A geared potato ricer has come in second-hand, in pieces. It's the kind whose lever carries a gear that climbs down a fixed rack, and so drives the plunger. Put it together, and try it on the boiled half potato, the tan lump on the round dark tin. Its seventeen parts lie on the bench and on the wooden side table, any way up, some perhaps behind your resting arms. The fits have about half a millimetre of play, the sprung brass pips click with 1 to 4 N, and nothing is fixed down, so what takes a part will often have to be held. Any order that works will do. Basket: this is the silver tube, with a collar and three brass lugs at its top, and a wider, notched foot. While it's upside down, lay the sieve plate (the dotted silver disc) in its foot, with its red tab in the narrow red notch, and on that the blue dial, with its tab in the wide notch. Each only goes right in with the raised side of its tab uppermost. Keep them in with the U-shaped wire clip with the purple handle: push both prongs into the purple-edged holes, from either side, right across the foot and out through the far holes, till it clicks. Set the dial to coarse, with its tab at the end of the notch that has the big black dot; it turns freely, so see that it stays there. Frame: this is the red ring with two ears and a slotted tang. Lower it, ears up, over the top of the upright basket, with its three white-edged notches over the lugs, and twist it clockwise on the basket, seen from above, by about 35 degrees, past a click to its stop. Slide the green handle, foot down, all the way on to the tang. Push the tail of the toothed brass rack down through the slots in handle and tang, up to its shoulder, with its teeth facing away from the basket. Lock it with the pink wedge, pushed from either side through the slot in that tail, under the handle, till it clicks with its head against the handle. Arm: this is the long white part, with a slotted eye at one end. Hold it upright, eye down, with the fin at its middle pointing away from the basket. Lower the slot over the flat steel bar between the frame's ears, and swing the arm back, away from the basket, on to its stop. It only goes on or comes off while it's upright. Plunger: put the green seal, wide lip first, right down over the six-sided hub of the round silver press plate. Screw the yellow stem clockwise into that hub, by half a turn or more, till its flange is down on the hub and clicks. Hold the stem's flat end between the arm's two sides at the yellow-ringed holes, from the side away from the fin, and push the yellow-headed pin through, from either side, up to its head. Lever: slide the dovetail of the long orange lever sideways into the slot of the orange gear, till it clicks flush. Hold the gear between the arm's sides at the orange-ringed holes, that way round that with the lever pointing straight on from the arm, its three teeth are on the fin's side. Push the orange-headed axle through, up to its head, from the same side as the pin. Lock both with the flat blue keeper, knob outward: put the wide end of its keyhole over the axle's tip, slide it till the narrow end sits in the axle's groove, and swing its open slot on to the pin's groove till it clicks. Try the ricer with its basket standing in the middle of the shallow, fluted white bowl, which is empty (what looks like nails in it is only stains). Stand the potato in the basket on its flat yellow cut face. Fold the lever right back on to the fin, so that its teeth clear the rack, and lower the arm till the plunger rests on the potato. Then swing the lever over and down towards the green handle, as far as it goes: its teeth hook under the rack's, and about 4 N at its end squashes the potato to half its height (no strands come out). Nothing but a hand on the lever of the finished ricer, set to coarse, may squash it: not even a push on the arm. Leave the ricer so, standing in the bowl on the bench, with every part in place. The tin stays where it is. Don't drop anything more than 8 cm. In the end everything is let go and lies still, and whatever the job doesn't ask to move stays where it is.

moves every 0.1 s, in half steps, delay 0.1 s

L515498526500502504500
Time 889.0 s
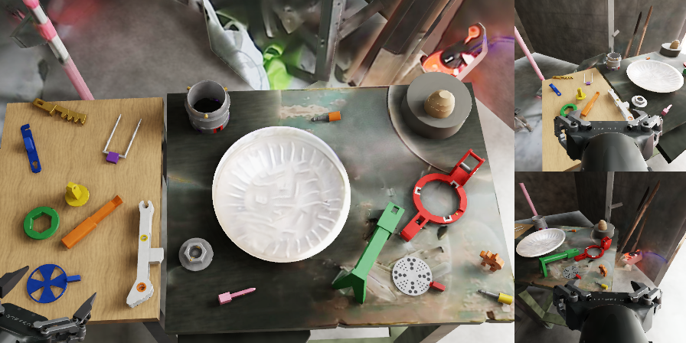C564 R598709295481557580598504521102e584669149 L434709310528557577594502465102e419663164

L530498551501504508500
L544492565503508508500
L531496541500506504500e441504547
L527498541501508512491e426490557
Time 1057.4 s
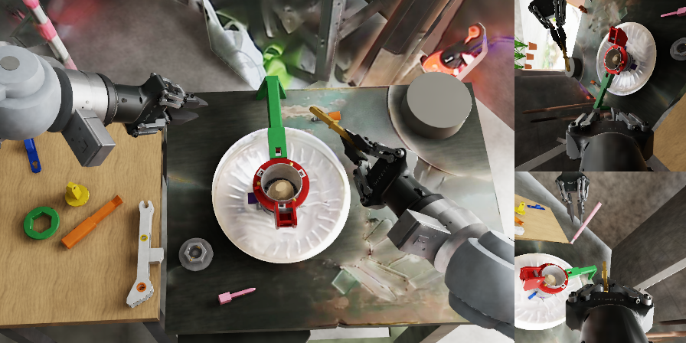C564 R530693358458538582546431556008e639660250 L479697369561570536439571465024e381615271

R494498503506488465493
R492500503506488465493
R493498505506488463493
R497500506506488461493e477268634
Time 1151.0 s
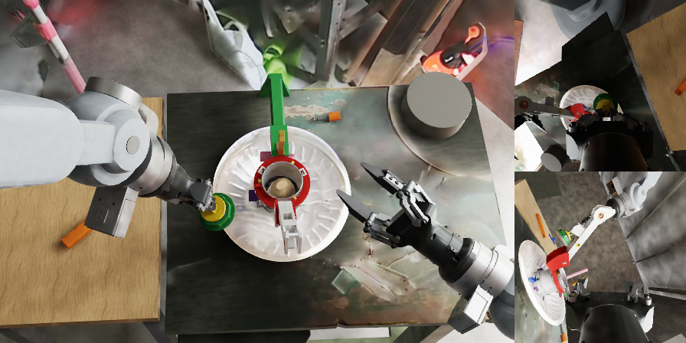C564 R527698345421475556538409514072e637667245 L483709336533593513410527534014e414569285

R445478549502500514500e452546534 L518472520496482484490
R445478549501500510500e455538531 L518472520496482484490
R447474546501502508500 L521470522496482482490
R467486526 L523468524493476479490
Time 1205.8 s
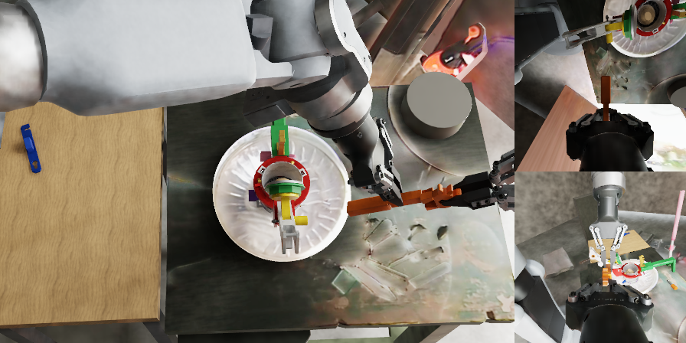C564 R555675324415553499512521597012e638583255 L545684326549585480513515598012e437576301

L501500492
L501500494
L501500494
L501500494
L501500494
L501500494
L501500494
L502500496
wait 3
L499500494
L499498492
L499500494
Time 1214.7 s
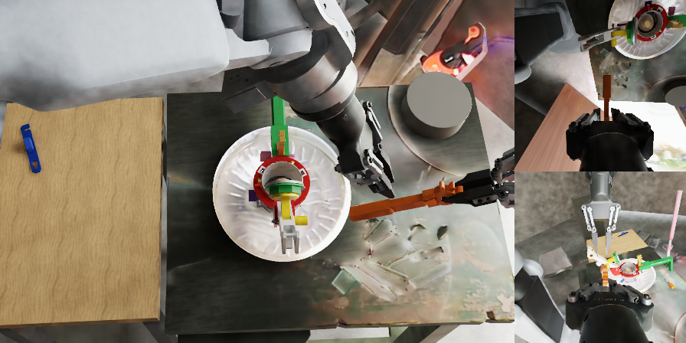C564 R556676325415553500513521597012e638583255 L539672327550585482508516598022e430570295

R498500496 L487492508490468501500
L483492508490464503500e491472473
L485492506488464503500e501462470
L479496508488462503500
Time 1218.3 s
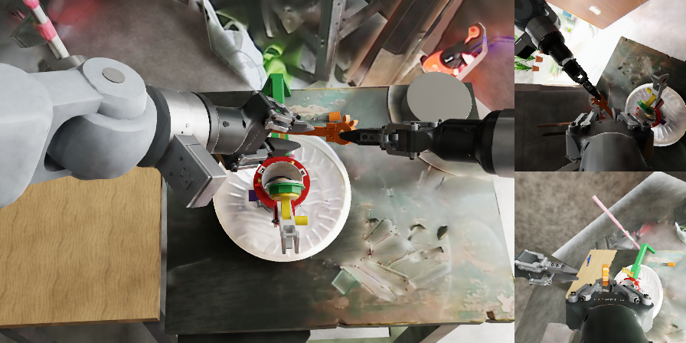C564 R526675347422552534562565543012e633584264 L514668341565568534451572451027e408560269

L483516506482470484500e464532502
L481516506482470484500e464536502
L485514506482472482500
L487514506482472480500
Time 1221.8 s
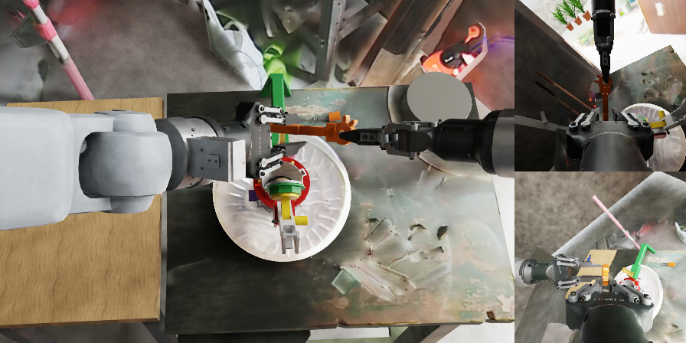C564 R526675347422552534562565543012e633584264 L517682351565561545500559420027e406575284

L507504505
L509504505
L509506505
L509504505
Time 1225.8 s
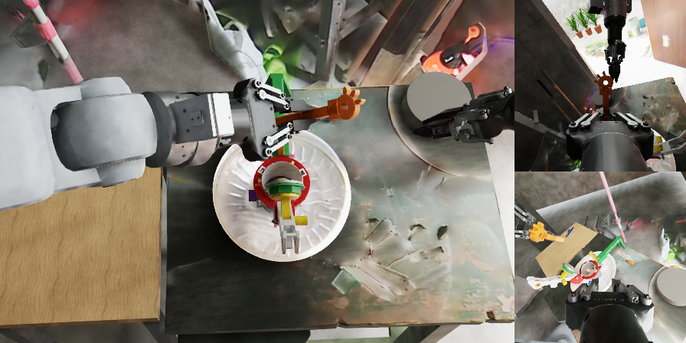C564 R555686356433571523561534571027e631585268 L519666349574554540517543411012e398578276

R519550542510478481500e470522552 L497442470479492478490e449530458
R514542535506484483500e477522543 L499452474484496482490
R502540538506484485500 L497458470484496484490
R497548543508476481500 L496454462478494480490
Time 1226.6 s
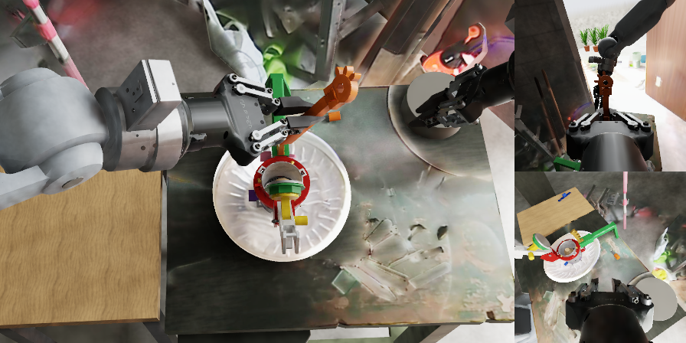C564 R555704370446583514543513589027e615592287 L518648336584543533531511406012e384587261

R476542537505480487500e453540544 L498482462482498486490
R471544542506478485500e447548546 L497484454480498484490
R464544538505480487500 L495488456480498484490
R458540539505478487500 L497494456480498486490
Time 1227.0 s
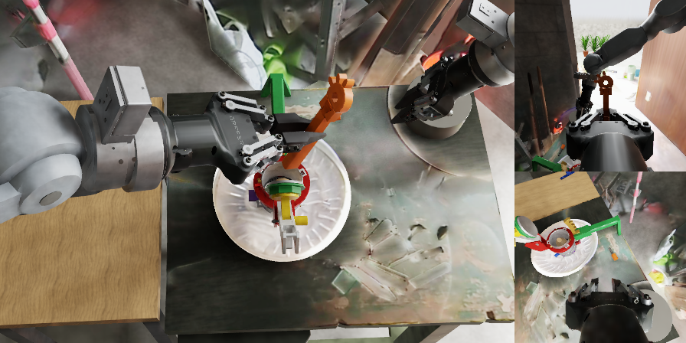C564 R550713377453588508530507595027e604600297 L517643328588538529533495406012e378595255

R460542541505478487500 L495498454478498486490
R456544541505478487500 L496500450478500484490e476566467
R460546539503478488500e427576533 L496506452478500484490e478568468
R456546541502476486500e421590527 L498512452478500484490
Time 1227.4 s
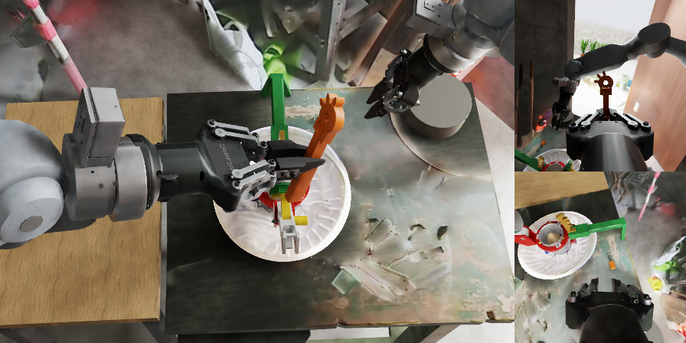C564 R542722384461592503514503599027e589611304 L516643320591532525533478408012e374606248

R449542544503478490500 L498514452478500484490
R463522530504488496500 L498526444472500483490
R492506517 L497536436468500482490
R509496507 L499526456479502488490
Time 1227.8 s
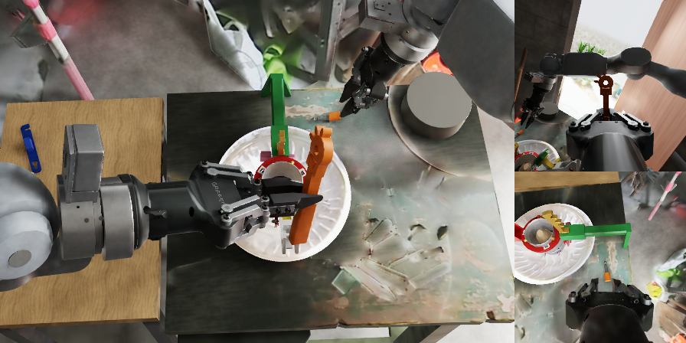C564 R535728388464593500505502600027e577624307 L515647309595525520530458414012e371619241

R506498503 L499530460481502488490
L495544454474502485490
L497540460476502487490
L498542466477502489490e500508484
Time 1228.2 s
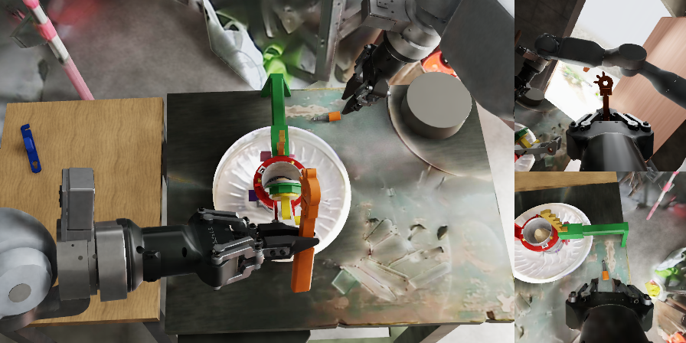C564 R535727389465593500505502600027e577624307 L515654302597519516524444421012e371629234

Re512508499 L498552462474504487490
Re514510498 L495550470477502489490
R492498499 L495556476477502491490
R494500499 L497564472475504489490
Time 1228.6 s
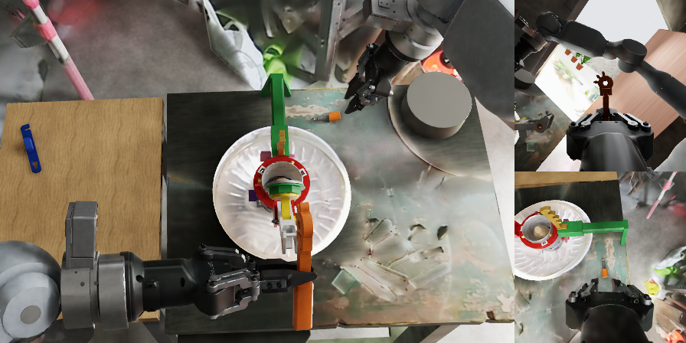C564 R536727389465594501505501600027e578625307 L515662295599512511516431430012e372625237

L493564475475504493490
L492572479475504495490
L496574482473506489490
L496572484477506493490
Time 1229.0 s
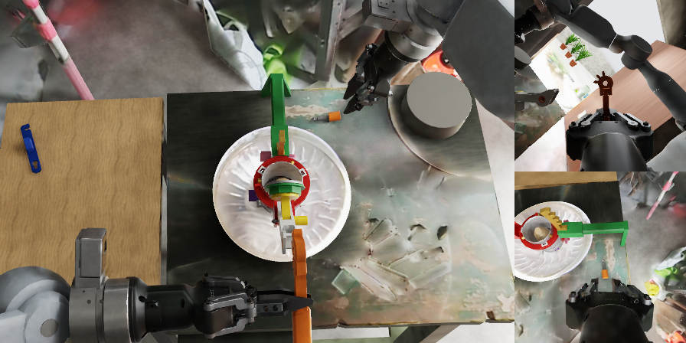C564 R536727389465594501505501600027e578625307 L515674291600505506508418443012e376611257

L495564495481504494490
L496554498483504494490
L496550502485504496490
Re510508499 L496542502488502497490
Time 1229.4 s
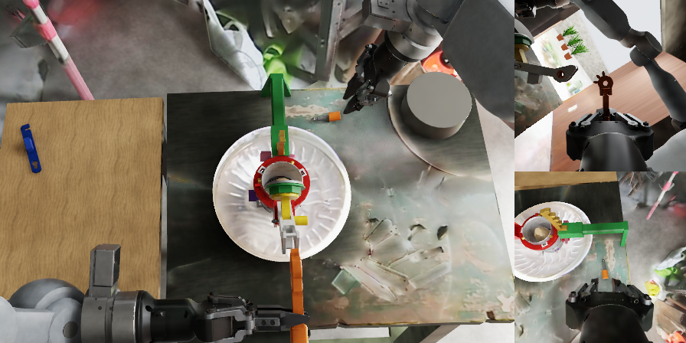C564 R536727389465594500505501600027e579626307 L514684290600501503502411454012e383613274

Re512510499 L496530502492502499490
R494498499 L497520506
L497514512
L499512510
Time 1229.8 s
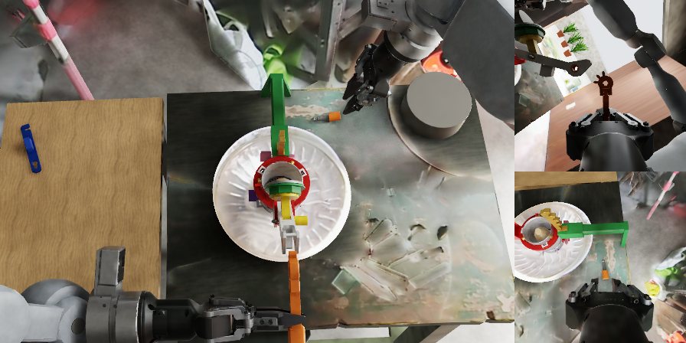C564 R536727389465594500505502600027e580627307 L514688292600500502501410457012e386615278

L499512508
L499510508
L497510510
L497510508
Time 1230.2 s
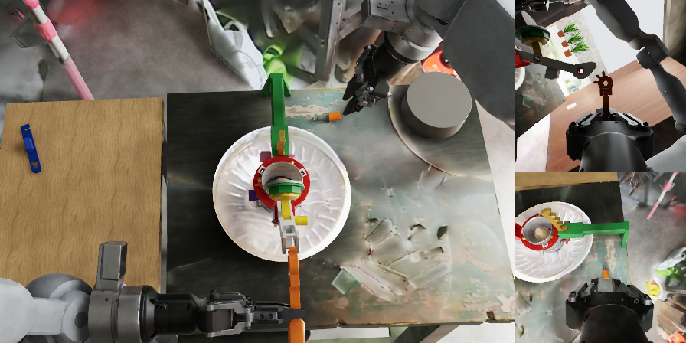C564 R536728389465594500505502600027e580627307 L514690294600500502501410457012e387616280

L498508504
L498506502
hold
hold
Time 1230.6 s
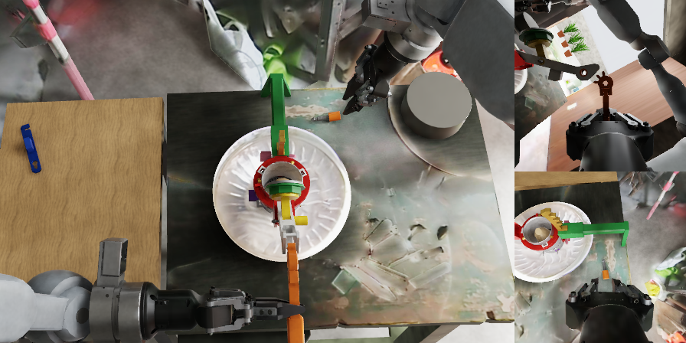C564 R536727389465594500505501600027e579628307 L514691295600501502502410456012e388616281

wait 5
R494516503500490500500
R491528505500484500500
R490532503500486500500
R490524503498492502500
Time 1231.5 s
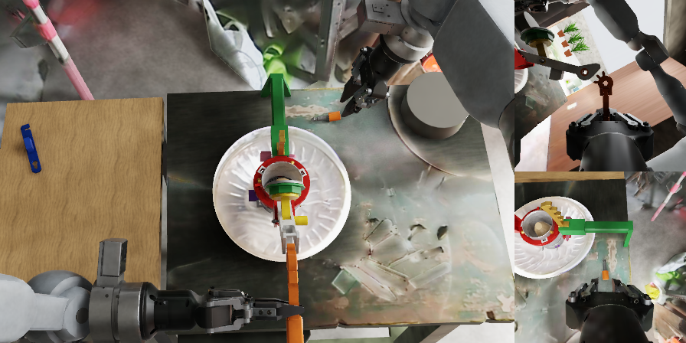C564 R535732389466594498496500600027e575633307 L514691294600501502501410457012e388616281

R488516501502496504500
R484508498
R494504499e500514498
Re500512498
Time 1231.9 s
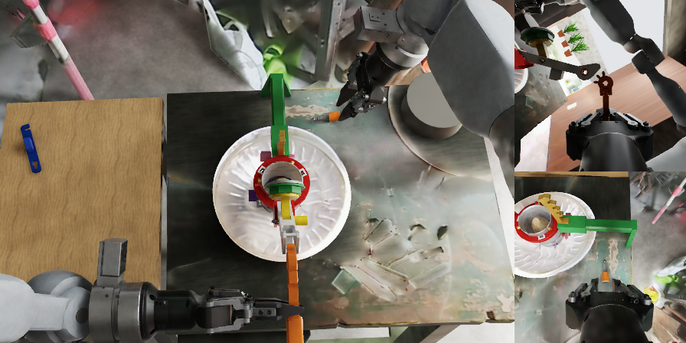C564 R535734390466594499494499600027e574637306 L514691294600501502501410457012e388616281

R490500497
hold
hold
R502502498
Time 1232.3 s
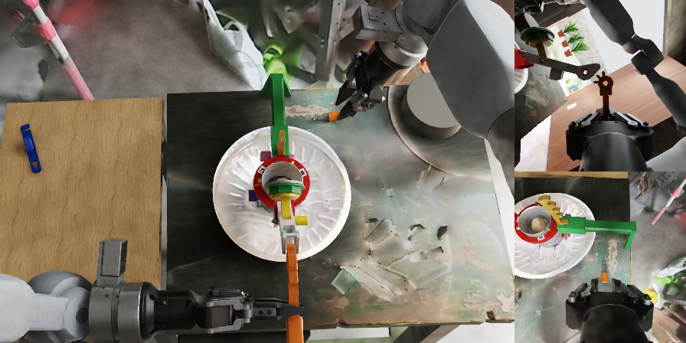C564 R533733389465594499494499600027e574638306 L514691294600501502501410457012e388616281

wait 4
Re500500500
R498500500e500500500
Re500500500
Re500500500
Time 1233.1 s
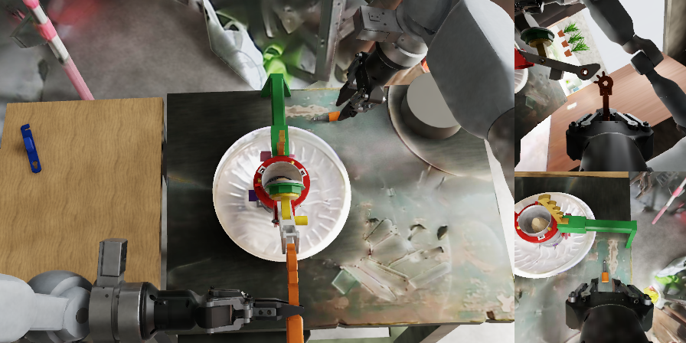C564 R534733389465594499494499600027e574638306 L514691294600501502501410457012e388616281

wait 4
R502486504
R505474505
R508450515
R512434519
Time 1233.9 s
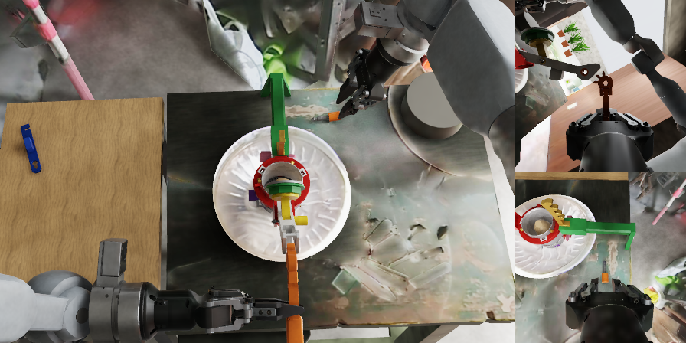C564 R534729390465594498494500600027e576636306 L514691294600501502501410457012e388616281

R511460511506498501500
R506494499510498501500
R504516485506496501500
R496512484504494502500
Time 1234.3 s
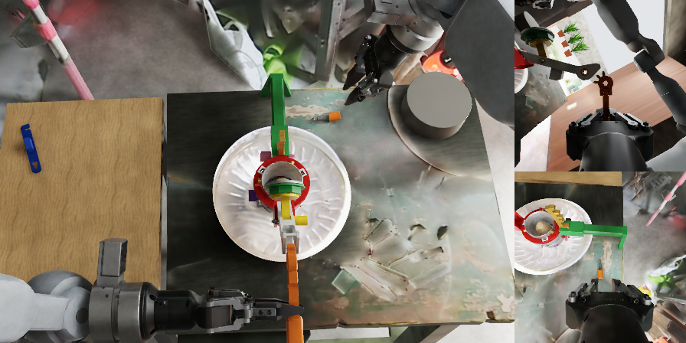C564 R536725391464593502494495600027e583632305 L514691294600501502501410457012e388616281

R497508490506494501500
R503508492506496501500
R503508494506496499500
R503508494
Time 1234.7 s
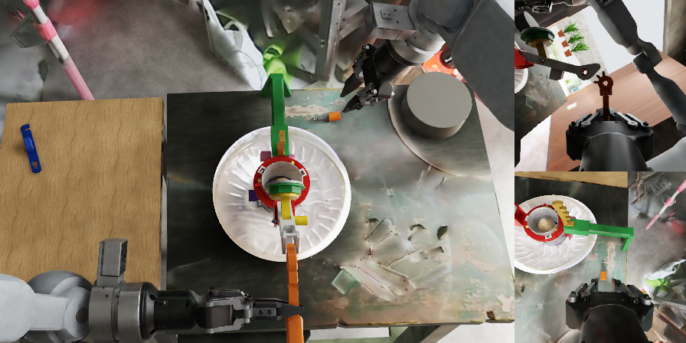C564 R535727389463593505490491599027e589632304 L514691294600501502501410457012e388616281

R502504496
R504502500
R506502501
R504502502
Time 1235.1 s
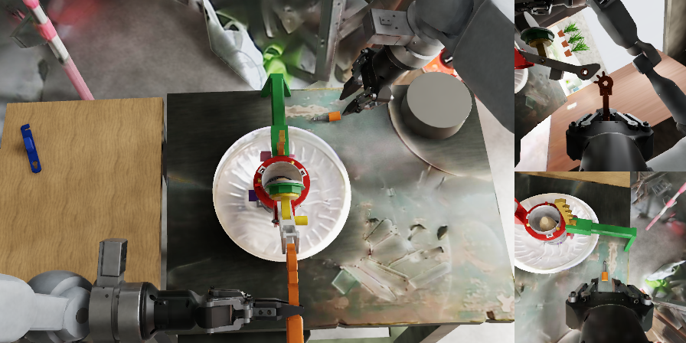C564 R535728389463593505490490599027e590632304 L514691294600501502501410457012e388616281

R504500502
R504500502
R504500502
R504502502
R506502499
R504500502
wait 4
R496516502492502499500
R492528503484502500500
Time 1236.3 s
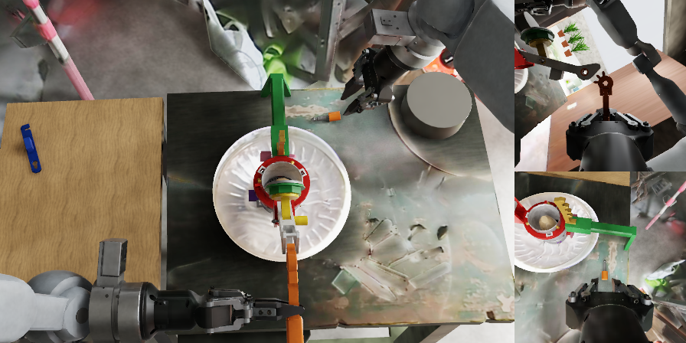C564 R535728389464593503490492599027e586634304 L514691294600501502501410457012e388616281

R491528505486504500500
R501524510492506499500
R503518506500506500500
R498512500
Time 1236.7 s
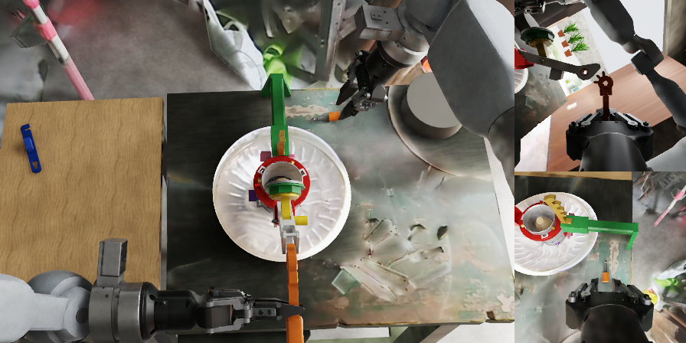C564 R534733389464593499492498600027e574639306 L514691294600501502501410457012e388616281

R498504498
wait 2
Re500500500
Re500500500
Re500500500
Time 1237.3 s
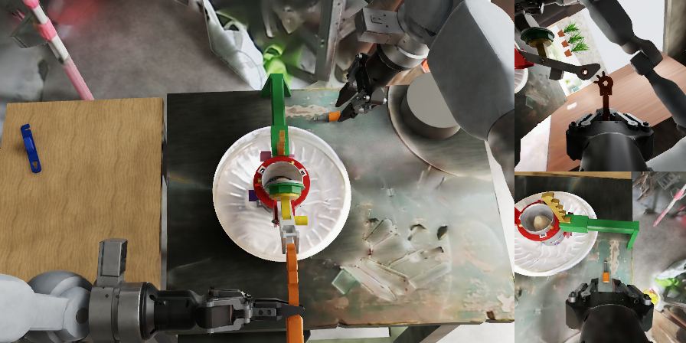C564 R534734389464593498492499600027e576639305 L514691294600501502501410457012e388616281

Re500500500
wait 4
R498502500510498501500
R496504502520494502500
R497508490512492501500
R486512487
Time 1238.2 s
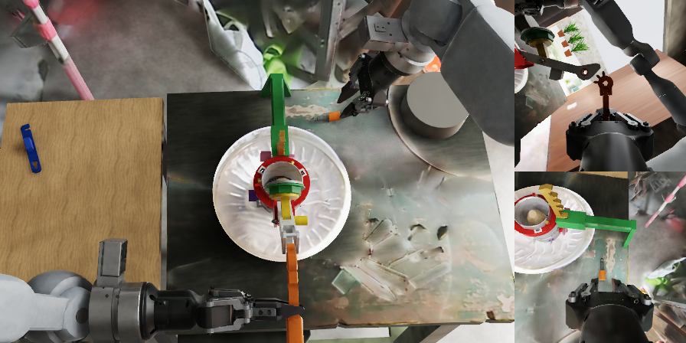C564 R534734390463593506491489599027e584637304 L514691294600501502501410457012e388616281

R489512495
R494514499
R496512500
R496510498
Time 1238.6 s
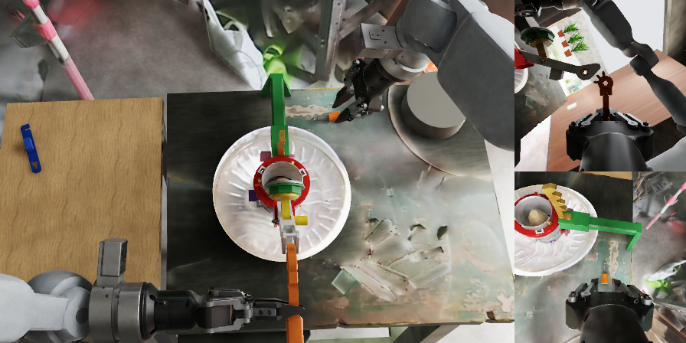C564 R532736390463593506490490599027e585638304 L514691294600501502501410457012e388616281

R498506498
R500504500
R500504500500500500473
R500504498500500500473
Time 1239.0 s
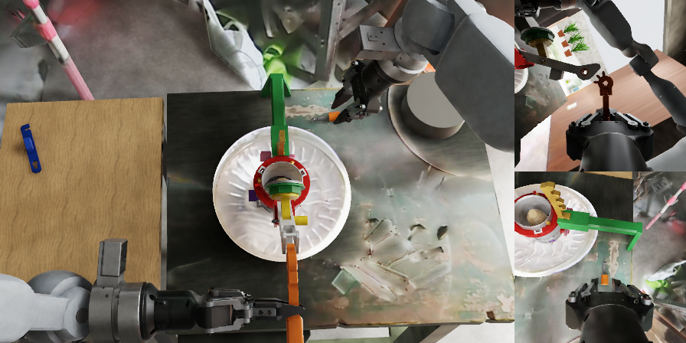C564 R532737390463593506490490599018e585638304 L514691294600501502501410457012e388616281

R500502498500500500483
R500502498500500500487
R500502498500500500487
R500502498500500500487
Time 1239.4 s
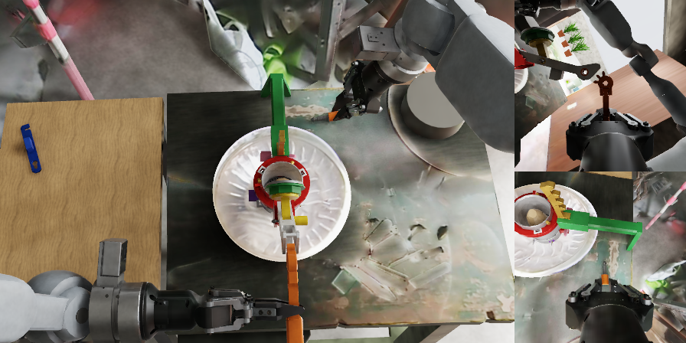C564 R532737390463593507490489599014e585638304 L514691294600501502501410457012e388616281

hold
hold
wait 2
R500482498
R500462498
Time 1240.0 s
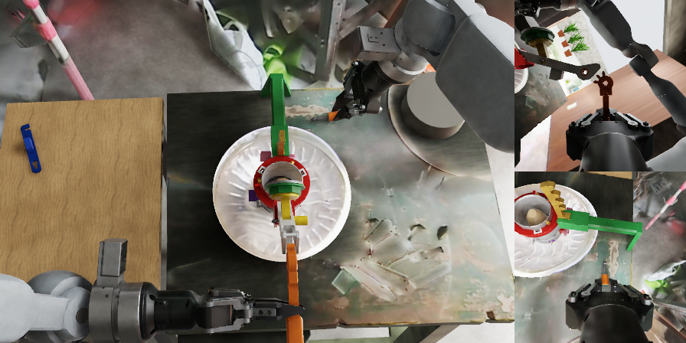C564 R532737389463593506491490599014e587636304 L514691294600501502501410457012e388616281

R498432484496500502490
R496416466493502505490
R493416438489502507490
R491420421485502508490
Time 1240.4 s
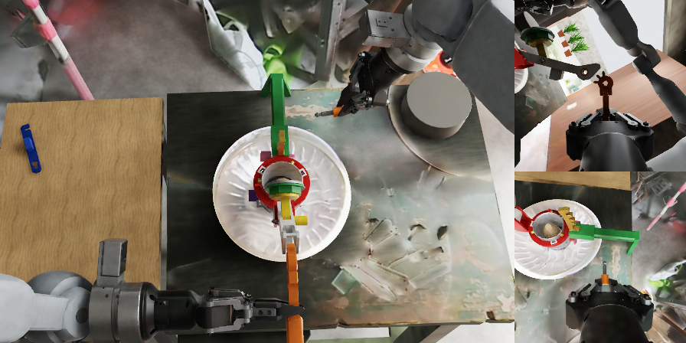C564 R533723383461592502493495600014e596630302 L514691294600501502501410457012e388616281

R489428409485500506490
R489430409485500506490
R489434403485500508490
R491436402487502506490
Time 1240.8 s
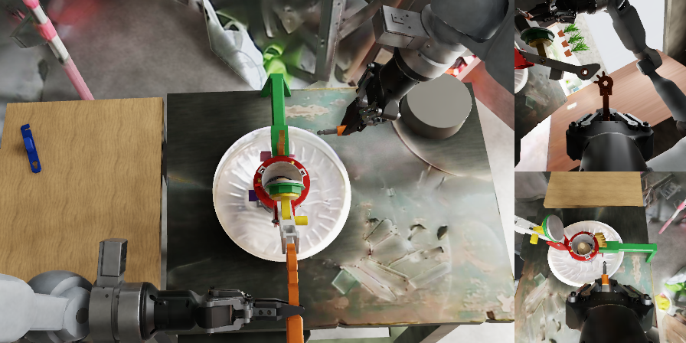C564 R532710364458590492496506600014e609622297 L514691294600501502501410457012e388616281

R492448412489500505490
R491456425491498505490
R494464432490500503490
R494464432490500503490e527462477
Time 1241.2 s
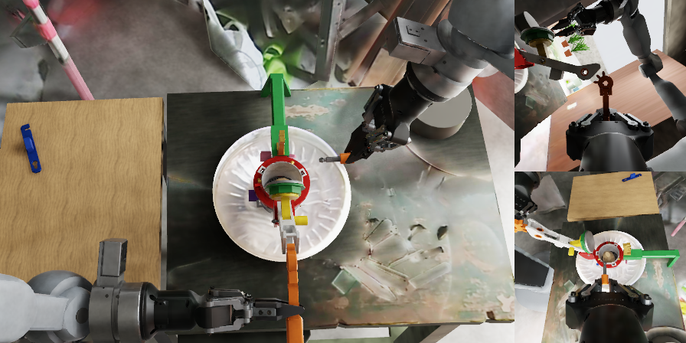C564 R531702348456588486497514599014e619617291 L514691294600501502501410457012e388616281

R494466430489500505490e527458477
R502472431490502501490
R502478429488502501490
R495478426488500503490
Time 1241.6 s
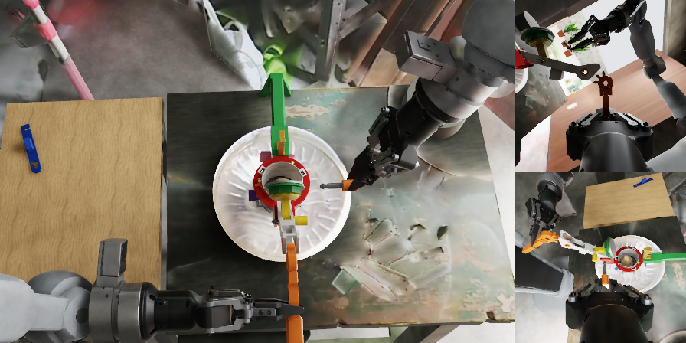C564 R530696335453586479498522597014e624612286 L514691294600501502501410457012e388616281

R496480428488500503490e519466476
R495484456494500503490e507458487
R498492466494500501490
R493496460490502501490
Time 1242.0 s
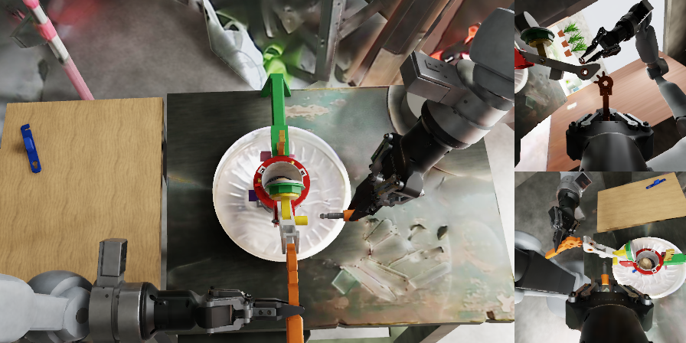C564 R529693324451583474498529596014e627607282 L514691294600501502501410457012e388616281

R493496457490502501490
R494496464492500501490e496468496
R493496475494500501490e490458499
R493500491
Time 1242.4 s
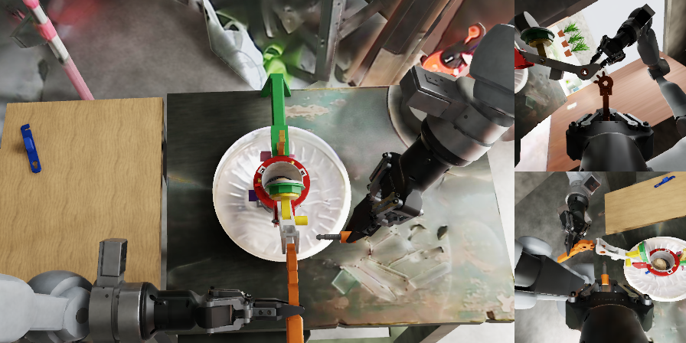C564 R528692317450581469499535594014e627605282 L514691294600501502501410457012e388616281

R487500495
R484500498e481472508
R484498500e477464509
R490500501
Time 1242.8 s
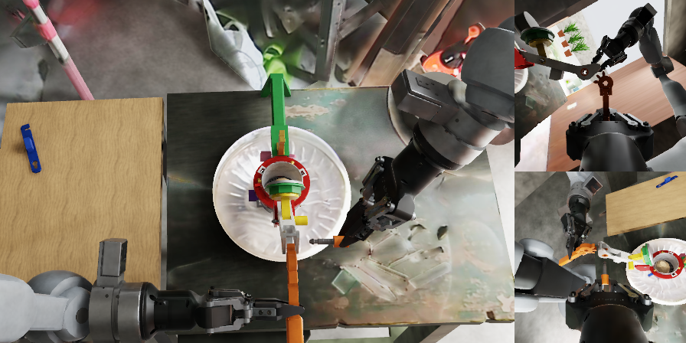C564 R525692316450581469499535594014e625600283 L514691294600501502501410457012e388616281

R490500501
R488500499e481472506
R492498501e482474504
hold
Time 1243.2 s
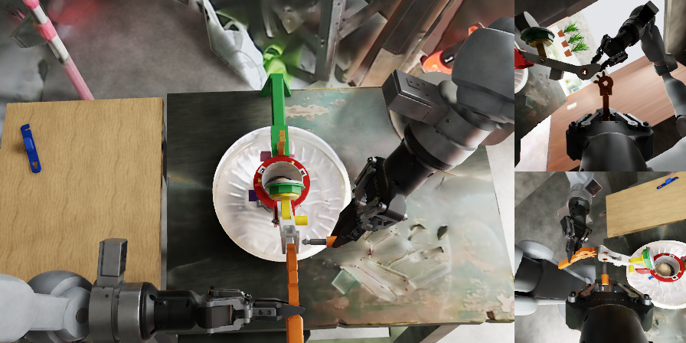C564 R523692316450581469499535594014e622596284 L514691294600501502501410457012e388616281

hold
hold
L500502500500504502490
L498504500498510504490
L496504504500508504490
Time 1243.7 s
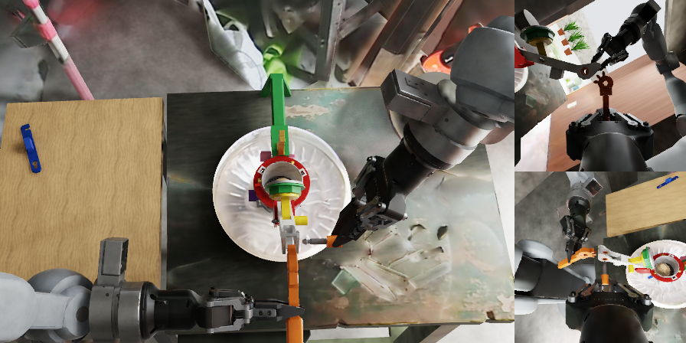C564 R523692316451581469499535594014e621595284 L514691294600502499501409458012e388616282

L497504506
L498504504
L500504504
L500504504
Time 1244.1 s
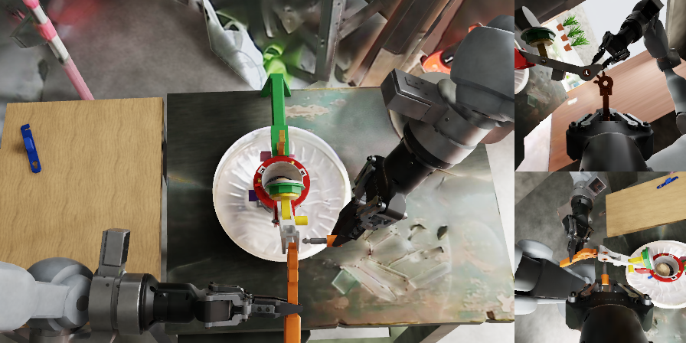C564 R523692316451581469499535594014e621595284 L513692295600503498502410457012e389615283

L501502506
L500500504
hold
hold
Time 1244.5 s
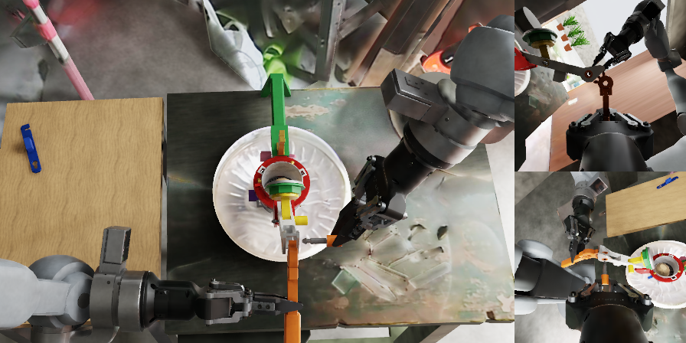C564 R523692316451581469499535594014e621595284 L513692296600503498502410457012e389616283

hold
L500504504
L499506510
L500510514
L500510514500498498490
L499510512
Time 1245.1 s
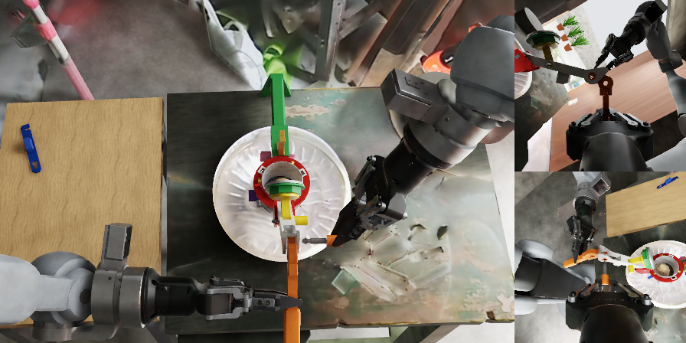C564 R523692316451581469499535594014e621595284 L514694298600502498501410457012e390617285

L499510512
L500508514
L500508514
L500508514
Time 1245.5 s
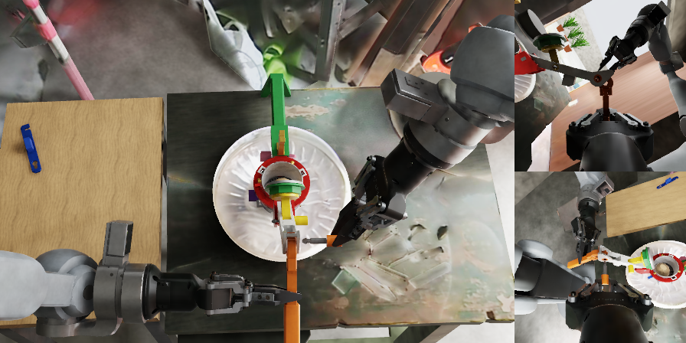C564 R523692316451581469499535594014e621595284 L513695300600502498501410457012e392618286

L501508512
L501508508
L499506508
L499506510
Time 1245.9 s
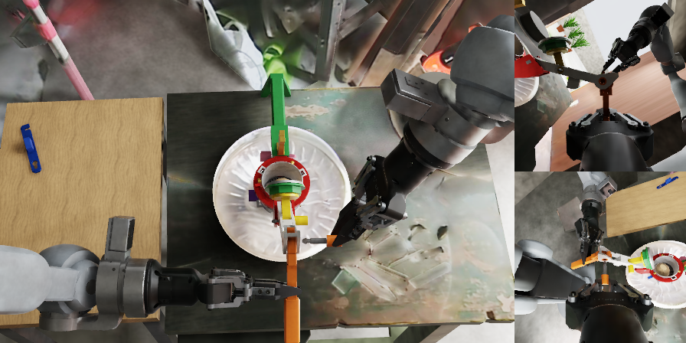C564 R523692316451581469499535594014e621595284 L514697302600502498501410457012e393619288

L499506510
L500504504
hold
hold
